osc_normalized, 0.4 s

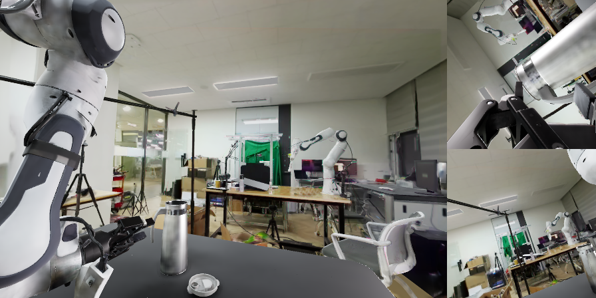R 495 93 182, 98 -18 6, 16 62 -77, 56. Camera 94 -334 383, 91 41 7, 41 -91 2

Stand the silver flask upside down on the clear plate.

[0.107, 0.252, 0.039, 0.486, -0.318, -0.207, -0.33]
